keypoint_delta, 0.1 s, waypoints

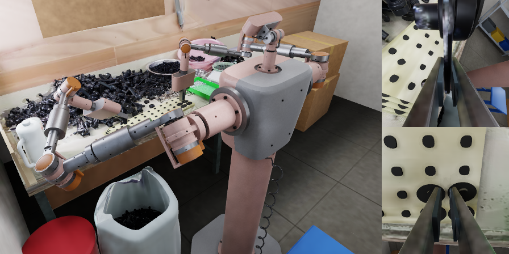R -49 697 1299, -8 99 6, 71 1 70, 9. L -302 637 1013, 60 62 51, 80 -50 -35, 6. Camera 740, 0 56 83, 100 0 0

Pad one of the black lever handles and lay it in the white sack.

R500500501496500497503500503 L544550423503499494514493492
